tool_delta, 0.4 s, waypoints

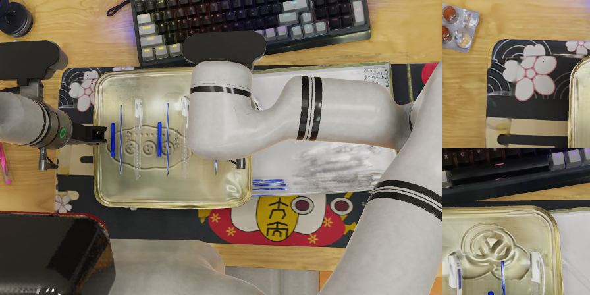R -72 801 81, -1 100 1, 100 1 1, 2. L -328 802 79, 0 100 0, 100 0 2, 2. Camera 862, -15 99 8, 99 15 0

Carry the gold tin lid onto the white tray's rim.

R510644500500499496498 L500645500500500497498
